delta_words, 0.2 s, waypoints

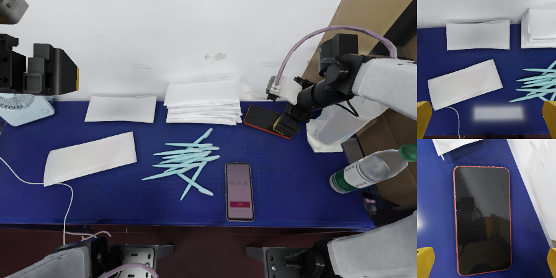R 214 455 332, -26 90 35, 41 -23 88, 94. L -268 221 219, 0 88 48, 100 1 -3, 94. Camera 549, 0 89 46, 100 1 0

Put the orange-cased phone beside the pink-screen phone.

R left 1 down 13 tipnear 1 ccw 1 tipleft 2 L right 0 tipaway 0
